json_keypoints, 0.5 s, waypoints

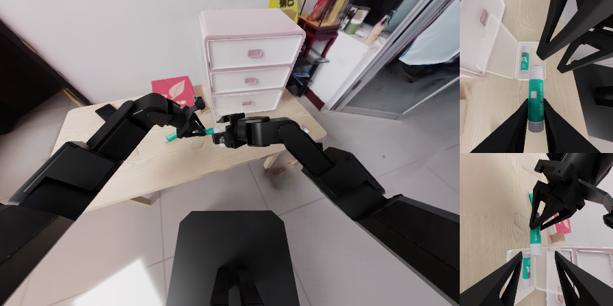R 520 50 123, 48 70 -53, 63 14 76, 55. L 534 120 98, 15 -62 -77, -97 -24 1, 23. Base. Camera 217 23 483, 50 -1 -87, -1 -100 1
{"right": {"points": [462.6, -34.4, 186.5, 496.7, 44.3, 94.6, 543.9, 54.8, 151.4]}, "left": {"points": [516.3, 194.4, 190.5, 513.0, 114.8, 98.2, 555.2, 125.2, 97.9]}, "base": [0.0, 0.0, 0.000]}

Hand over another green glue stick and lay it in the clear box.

{"right": {"points": [473.0, -3.9, 158.3, 506.5, 73.6, 65.1, 553.2, 86.2, 122.8]}, "left": {"points": [516.1, 194.4, 190.4, 518.0, 116.0, 98.0, 550.1, 124.0, 97.8]}}
